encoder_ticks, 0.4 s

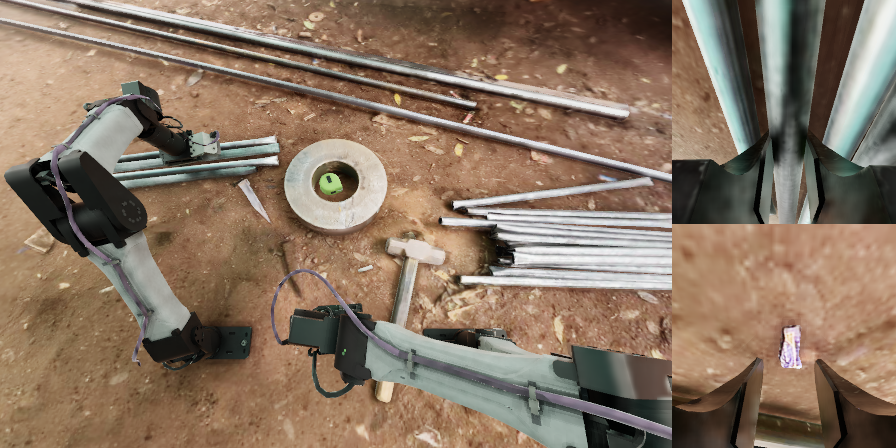R joints 82 99 58 -42 -1 -11, 43 -34 15, 0 12 -99, 100 6 0, 42. L joints 16 140 120 -56 3 95, 509 481 24, 25 2 -97, -95 -17 -25, 23. Camera 93 1 612, 33 1 -94, 1 -100 0
2978,3180,2704,1574,2032,1918,42,2227,3640,3412,1413,2084,3133,23

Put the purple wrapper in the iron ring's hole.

2978,3180,2701,1580,2032,1917,38,2221,3636,3412,1406,2086,3132,0
